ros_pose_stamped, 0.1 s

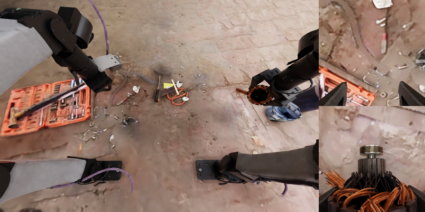R 263 -386 159, 1 1 -100, -89 -45 -1, 73. L 314 211 171, 17 -2 -99, -75 -65 -11, 55. Camera 60 -1 554, 38 0 -92, -1 -100 0
right_pose: {position: {x: 0.2629, y: -0.3857, z: 0.1587}, orientation: {x: -0.851, y: 0.526, z: -0.001, w: 0.004}}
right_gripper: {position: 0.0734}
left_pose: {position: {x: 0.3141, y: 0.2113, z: 0.1715}, orientation: {x: -0.905, y: 0.417, z: -0.080, w: 0.024}}
left_gripper: {position: 0.0551}

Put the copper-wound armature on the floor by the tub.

right_pose: {position: {x: 0.2649, y: -0.3868, z: 0.1607}, orientation: {x: -0.851, y: 0.525, z: -0.005, w: 0.006}}
right_gripper: {position: 0.0320}
left_pose: {position: {x: 0.3140, y: 0.2115, z: 0.1716}, orientation: {x: -0.905, y: 0.417, z: -0.080, w: 0.025}}
left_gripper: {position: 0.0559}
